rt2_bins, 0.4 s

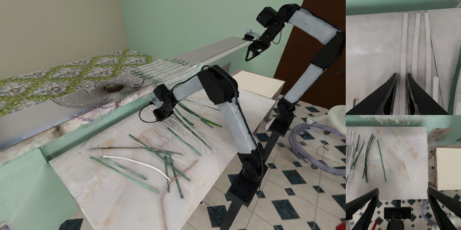R 273 -273 313, 43 0 -90, 1 -100 1, 98. L 537 194 14, 53 -6 -84, -11 -99 1, 23. Camera -22 710 617, 53 -60 -61, -75 -66 0

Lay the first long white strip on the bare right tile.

0 128 128 128 128 128 128 0 128 128 128 129 128 128 219
